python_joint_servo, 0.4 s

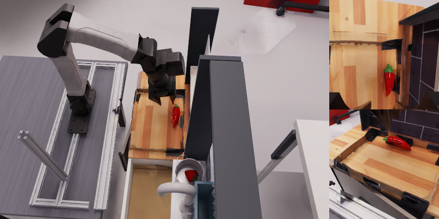R joints 1 89 64 -52 -12 -89, 321 -1 105, 22 21 -95, 97 1 23, 44. Camera 341 -543 934, -2 53 -85, 100 6 1
arm.servo_j([0.023, 1.553, 1.125, -0.908, -0.205, -1.557])
arm.gripper.move(0.044)

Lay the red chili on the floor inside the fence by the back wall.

arm.servo_j([0.023, 1.453, 1.150, -1.070, -0.205, -1.548])
